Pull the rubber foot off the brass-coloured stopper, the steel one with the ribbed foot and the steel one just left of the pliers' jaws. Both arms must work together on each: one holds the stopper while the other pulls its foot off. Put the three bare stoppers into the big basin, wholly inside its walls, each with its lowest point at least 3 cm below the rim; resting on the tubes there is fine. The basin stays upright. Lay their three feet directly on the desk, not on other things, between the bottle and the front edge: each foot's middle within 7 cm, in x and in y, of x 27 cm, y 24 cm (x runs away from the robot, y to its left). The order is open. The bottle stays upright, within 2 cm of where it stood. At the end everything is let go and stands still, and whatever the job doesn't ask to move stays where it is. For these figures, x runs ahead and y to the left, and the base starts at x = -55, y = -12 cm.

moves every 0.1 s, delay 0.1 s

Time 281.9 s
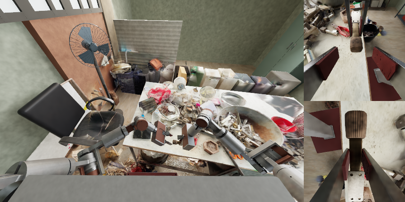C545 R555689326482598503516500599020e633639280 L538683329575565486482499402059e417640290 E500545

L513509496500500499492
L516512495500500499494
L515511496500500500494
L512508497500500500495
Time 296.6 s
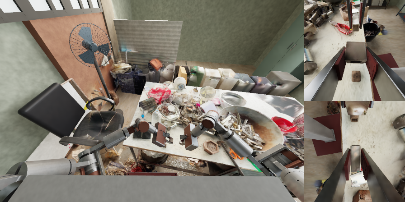C545 R561688326474597503517501599016e643637275 L536690330574565486482500402029e415641289 E500545

R557488499497498501490 L469524504
R565486499497499500490 L467526505
R567486499497499500490 L466527505
R568486499498499500490 L473526504500500500490
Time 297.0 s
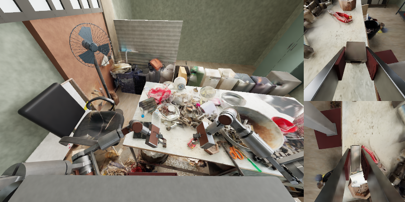C545 R582683325474596499513505599016e656631269 L525698331575565486482500402029e409643287 E500545

R568486499498499500490 L479525502
R568486499497498500490 L489521501
R568485499497498500490 L495518501
R568486499497499500490 L499514501
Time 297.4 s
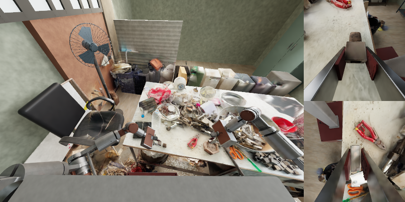C545 R610678324473596494509509599016e671621261 L517708332574565486482500402029e404644285 E500545

R567487499497499500490e519482485 L500510500
R567490499497500500490e515485488 L501505499500500499522
R567493499496500500490 L501502500500500499522
R568498499495500500490 L500500500500500500515e497498504
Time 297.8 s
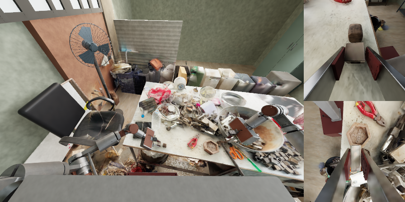C545 R639673324474596489507513599016e679613255 L517712332575565486482500402042e405644285 E500545

R568501499496501501490 Le496498505
R568503499496501501490 L498494500
R568503499495501500490 L497487501
R561509500496501500490 L494480500
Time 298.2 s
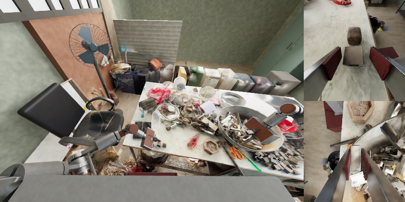C545 R672674323473594482506521598016e682608257 L517709332576564486482499402050e403644286 E500545

R555515500497501500490 L492474500
R543527500 L487470497
R532536501498501500490 L483467494
R520539501 L479467491501500500505
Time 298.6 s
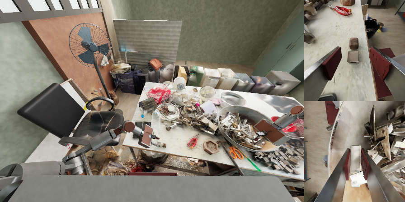C545 R690682323472594479506524597016e680606264 L513698332576564486483499402050e397644286 E500545

R511537502 L476467489501501500505e476503490
R504527501 L479474489e482502491
R501518501 L484480491
R500511500 L492490494
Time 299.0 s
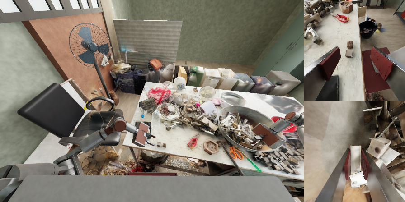C545 R694696323472594478506524597016e676609270 L504684328576564486482500402054e388644283 E500545

R500507500 L498498498
R500504500500500500514
R500502500500500500513
R500501499500500499507
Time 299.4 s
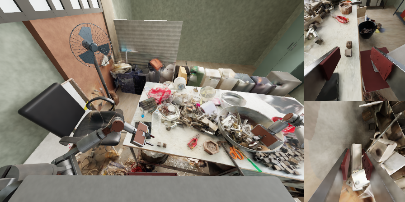C545 R694698323472593478506524597025e675610271 L504683328576564486482501402054e387644283 E500545

hold
Re496503502
Re496503503
hold
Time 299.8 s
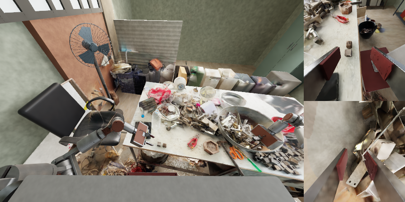C545 R695698323473594478507524597029e675611271 L504683328576564486482501402054e386644283 E500545

hold
hold
hold
hold
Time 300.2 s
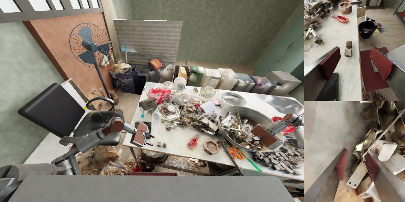C545 R695698323473594478507524597029e674611271 L504683327576564486482501402054e386644283 E500545

hold
hold
R501488502
R501476503
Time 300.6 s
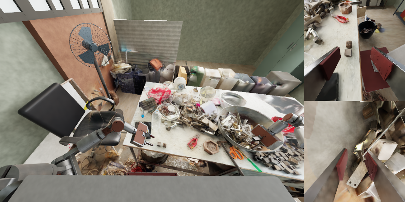C545 R694697323473594478506525597029e675610270 L504683327576564486482501402054e386644283 E500545

R497462504
R492452504
R479453506502498500500
R467458509503497500500
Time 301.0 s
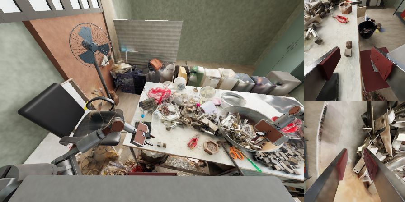C545 R691681325473594478506524597029e678607268 L504683327576564486482501402054e386644283 E500545

R455473513505495500500
R447483518507493500500
R440491519508492501500
R437495521509491501500e485520503
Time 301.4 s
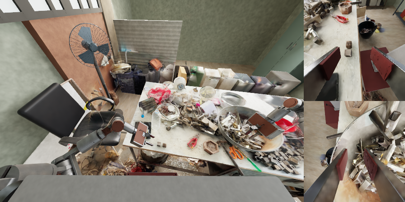C545 R671670331475595484499516599029e678609265 L504683327576564486482501402054e386644283 E500545

R436498522509491501500e481521508
R435500522509491501500
R435503522507491501500
R436507522505492501500
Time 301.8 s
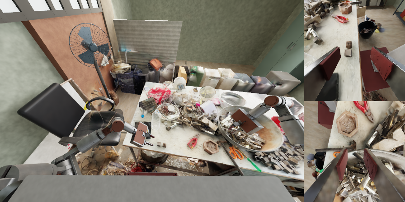C545 R644669341475596493486504599029e671616268 L504683327576564486482501402054e386644283 E500545

R437513522503493501500
R437515522502493500500
R436516522502493500500
R436517523502493501500
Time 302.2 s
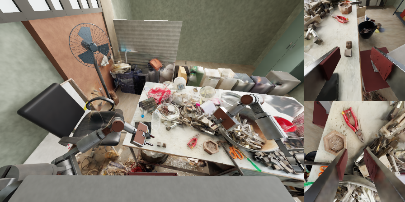C545 R618675350475597495476499597029e658623279 L504683327576564486482501402054e386644283 E500545

R436517522501493501504
R436516522501493500500
R435516522502493500500
R435517522502493501500
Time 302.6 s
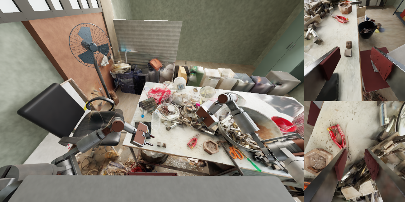C545 R592682359475597494466497594032e641627291 L504683327576564486482501402054e386644283 E500545

R436517522501494501500e447504524
R436516521501494501500e444501523
R437515520501493501500
R440515520501493501500
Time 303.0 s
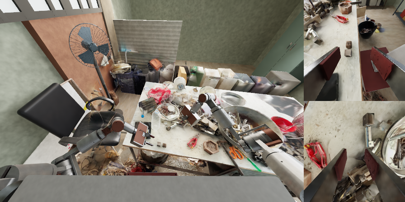C545 R566689369474596493458495591032e621627301 L504683327575564486482501402054e386644283 E500545

R452511517501495500505
R463508512501496500505
R481504506
R494501502
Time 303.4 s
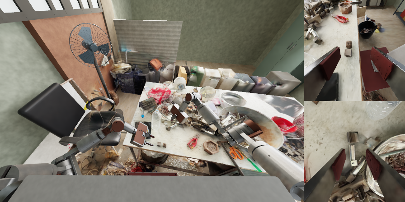C545 R548694375474596493452494587037e605624308 L503683327575564486482501402054e386644283 E500545

hold
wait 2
R502512498500499500500
R504523496501497500500
R505532495500497500500
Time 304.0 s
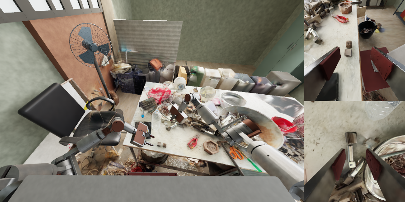C545 R548697375474596493450493587037e603624308 L504683327575564486482501402054e386644283 E500545

R504537496500497500500
R502530498
R500522499
R499513499
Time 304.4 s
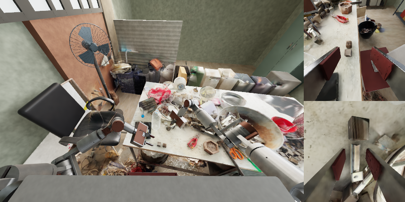C545 R549711374475596492447493585037e601626306 L504683327575564486482501402054e386644283 E500545

R499507499
R500503500500500500464
R500502500500500500464e494502498
R500501500500500500482e494502498
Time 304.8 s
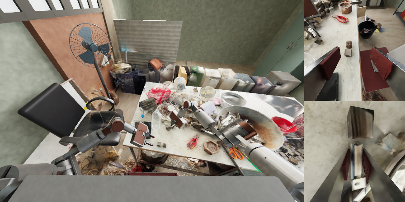C545 R549713374475596493447493585016e600627305 L504683327575564486482501402054e386644283 E500545

R499501500500500500488
R500500500500500500488
R500500500500500500488
R500491500
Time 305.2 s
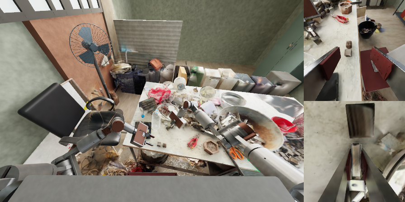C545 R549713374474596493447492585013e599627305 L504683327575564486482501402054e386644283 E500545

R500483500
R501476495500503500490 L506500500
R502471490500505500490 L512499500
R505475477499509499490 L519498501
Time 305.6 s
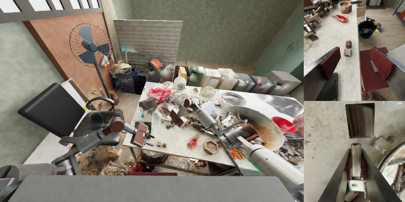C545 R549703372474596494450493586013e604630302 L505684327575564486482500402054e389644283 E500545

R507480467498514499490 L524498502
R508485456498518499490 L527497502500499500500
R509488450498521499490 L529496502
R509490448498521500490e515529452 L529497502e530500503
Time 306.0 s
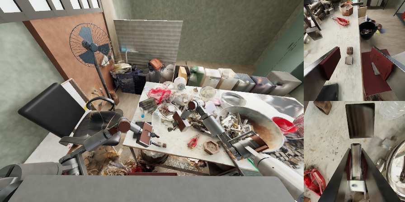C545 R551696354474597498475496597013e613638289 L516683328575565486483499402054e397644285 E500545

R510490448498522500490e511526452 L529497502e531499502
R509490450498521500490 L529496501
R509490453498519499490 L529496501
R506492462498515500490 L528497502
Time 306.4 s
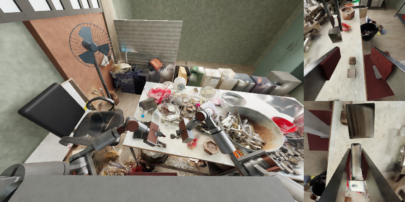C545 R553691336474597502503498600013e617647273 L526682328575564486483500402054e407643286 E500545

R505495472499512500490 L527497502
R504498486500507500490 L521497501
R502500496 L517497501499500500500
L509499501
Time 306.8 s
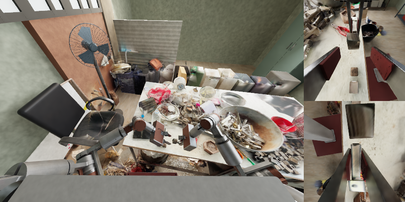C545 R555690325475597504517500598013e618651264 L537681329575565486483499402054e415641288 E500545

L503499501
hold
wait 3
L505503499
L509507498
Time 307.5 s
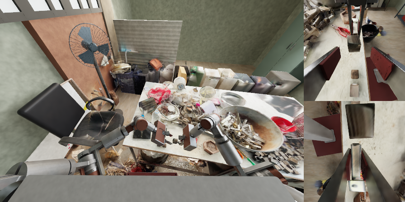C545 R555690326475597504518500598013e619651264 L538682329575565486483499401054e418641289 E500545

L515510498500500500494
L518512498500500500494
L517510498500500500494
L513508498
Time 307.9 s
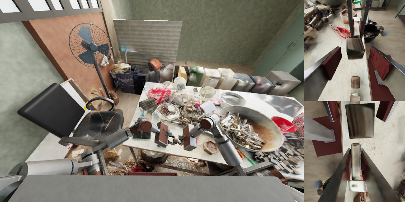C545 R555690326475597504518500598013e619651264 L544686328575565486483499401049e422640289 E500545

L507504498500500500460e503497504
L502501499500500500460e498498504
L500499500501501500470
L500500500500500500472
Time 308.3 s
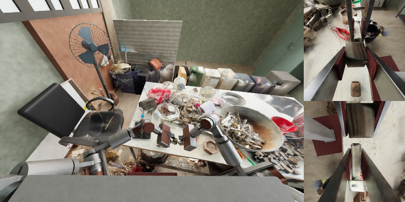C545 R555690325475597504517500599013e619651264 L547687328575565486483499401029e424639289 E500545

L500500500500500500472
L500500500500500500472
L495500501
L490500502
L485501503
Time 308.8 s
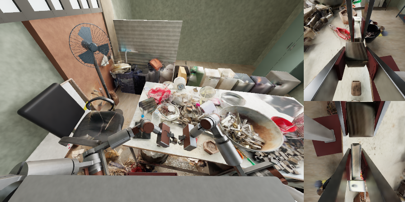C545 R555689326474597504517500599013e618651264 L545687328575565487483500402029e422639289 E500545

L482501503
L484500503
L487500502
L493501501
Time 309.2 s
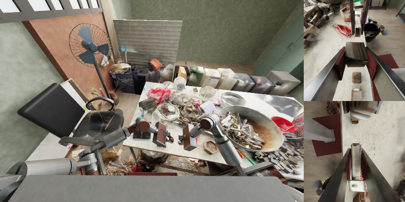C545 R555689326475597505517500599013e618651264 L539687330575565487483500401029e418640289 E500545

L498500500
hold
hold
R514497500499499500490 L491505501
R528493500 L483509502
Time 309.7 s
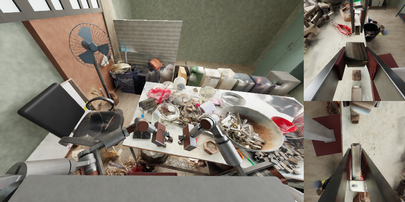C545 R556689326475597504517500599013e620650264 L537687330575565487483500402029e416641289 E500545

R545490500498499500490 L473514504
R556488499497498500490 L467517505
R563487500497498500490 L462520505
R566486500498498500490 L461521505
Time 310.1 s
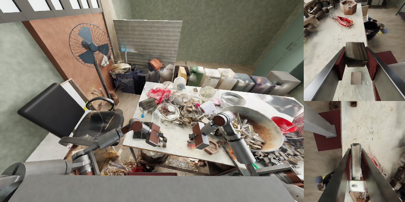C545 R575685326474597500514503599013e632647263 L526693332575565487482500402029e408642288 E500545

R568485499497498500490 L462521505
R568485499497498500490 L463520505
R567486499497498500490 L471520504500500500490
R567485499497498500490 L479520503
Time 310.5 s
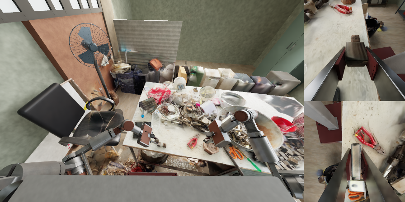C545 R607678325474596495510508599013e651638259 L509702334575565486482500402029e397644285 E500545

R567486499497499500490 L489517501
R568486499497499500490 L496516501
R568490499497499500490 L499513500
R568493500497499500490 L500510500
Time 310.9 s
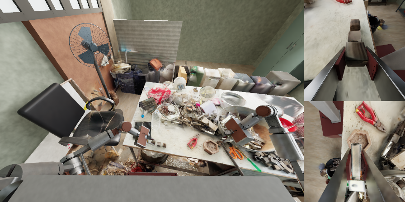C545 R635673324474596489507513599013e664628258 L506709335575565486482500402029e396644284 E500545

R568498499496500500490 L501505500500500500522
R567501499495501500490 L500501500500500500522
R568502499495501500490 L500499500500500500516
R568502500496501500490
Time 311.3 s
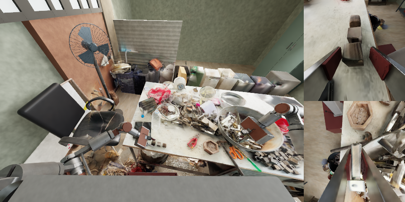C545 R660673324473595484506518598013e672620258 L506710334575565486482500402050e396644284 E500545

R562508500496501500490 L499494500
R556514500496501500490 L497489500
R544526501 L496482500
R533535501 L494476501
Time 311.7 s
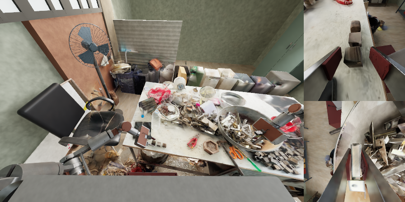C545 R685678323473594478506524597013e675613265 L506706335575564486483500402050e395644284 E500545

R521538500 L494472497
R512537501 L495469494
R505528501 L497467489e492502494
R501518501 L498467485e493503492
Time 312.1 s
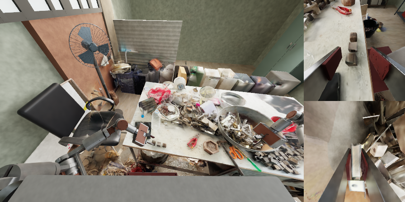C545 R694694323473594478507525597013e673613270 L504692332575564486483500402050e390644284 E500545

R501510500 L499474486500501500506
R500506500 L499479489500501500506
R500504500499500500514 L499489494
R500502499499500500513 L500498498
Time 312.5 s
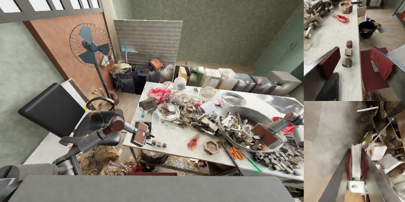C545 R694697323473594478507525597019e671613272 L504683328576564486482500402055e388645282 E500545

R500501500500500500506
hold
hold
hold
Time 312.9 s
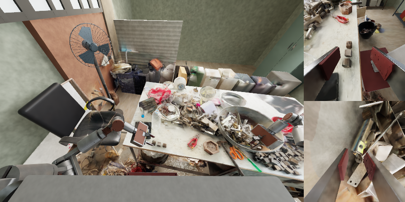C545 R694698323473594478507525597026e671613272 L504683328576564486482500402055e388645282 E500545

hold
hold
R501491500
R502482501
R503471500504500500500
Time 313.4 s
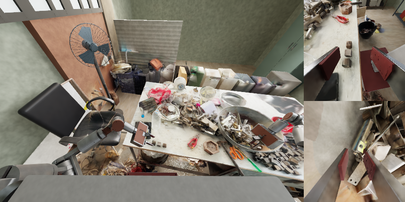C545 R695695323473594478506525597026e673613269 L504683328576564486482500402055e388645282 E500545

R502464500508500500500
R501463494511500499500
R499463492513500499500
R499471491511500499500
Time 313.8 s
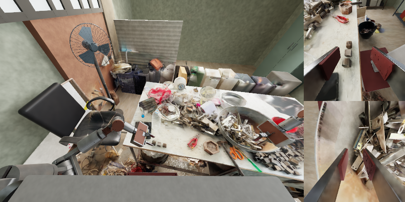C545 R694678323474596493507509599026e679611257 L504683328576564486482500402055e388645282 E500545

R499478493510500499500
R500489495505500499500
R501498497
hold
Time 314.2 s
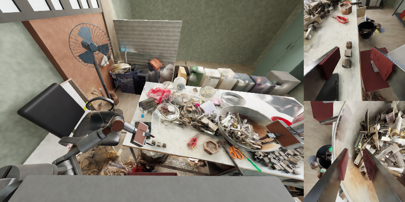C545 R694673321475597501507501600026e682609246 L504683328576564486482500402055e388645282 E500545

hold
hold
hold
hold
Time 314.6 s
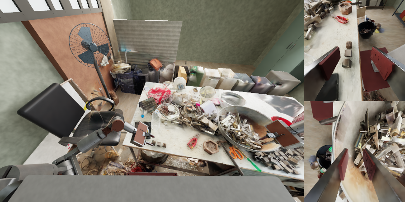C545 R694673321475597501507501600026e682609246 L504683328576564486482500402055e388645282 E500545

hold
hold
hold
hold
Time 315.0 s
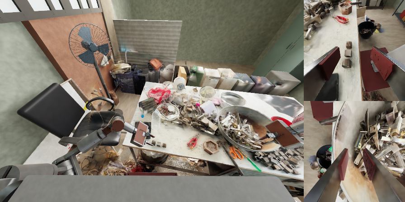C545 R694673321475597501507501600026e682609246 L504683328576564486482500402055e388645282 E500545

hold
hold
hold
hold
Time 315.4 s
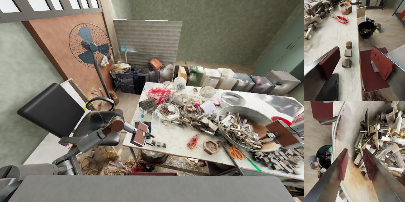C545 R694673321475597501507501600026e682609246 L504683328576564486482500402055e388645282 E500545

done
